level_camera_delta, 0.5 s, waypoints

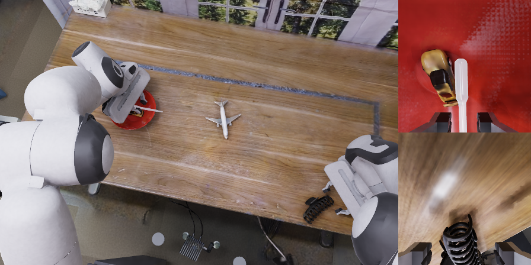R 421 980 142, -54 80 -26, 40 -3 -92, 59. L -204 973 468, 47 85 -22, 44 0 90, 24. Camera 1022, 0 94 35, 100 0 0

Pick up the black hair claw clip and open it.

R488522496504500499500 L506432495498493500512
